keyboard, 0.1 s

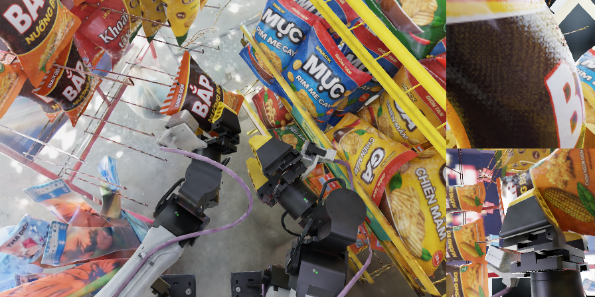R 65 537 183, -64 7 76, 3 100 -6, 94. L -19 580 286, 4 5 100, 76 -65 0, 66. Camera 1427, 2 94 34, 100 -2 0

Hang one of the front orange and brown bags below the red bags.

L> d1 f9 w5 q1 x3
